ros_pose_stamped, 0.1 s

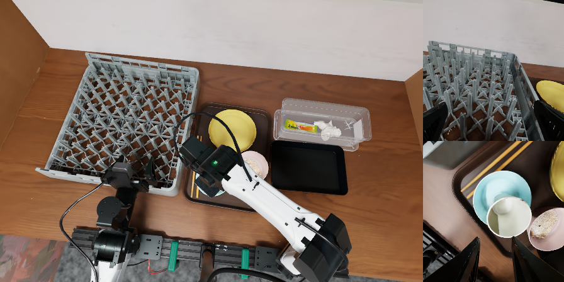R 207 5 161, 9 4 -100, 80 -59 5, 33. L 243 243 177, 99 -2 -12, -1 -99 13, 91. Camera 41 7 899, 37 2 -93, 10 -100 2
right_pose: {position: {x: 0.2074, y: 0.0049, z: 0.1607}, orientation: {x: 0.891, y: 0.451, z: 0.050, w: 0.003}}
right_gripper: {position: 0.0335}
left_pose: {position: {x: 0.2426, y: 0.2427, z: 0.1765}, orientation: {x: 0.745, y: 0.042, z: 0.663, w: 0.051}}
left_gripper: {position: 0.0914}

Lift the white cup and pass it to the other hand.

right_pose: {position: {x: 0.2041, y: 0.0091, z: 0.1505}, orientation: {x: 0.895, y: 0.443, z: 0.051, w: 0.009}}
right_gripper: {position: 0.0342}
left_pose: {position: {x: 0.2426, y: 0.2427, z: 0.1766}, orientation: {x: 0.745, y: 0.042, z: 0.664, w: 0.051}}
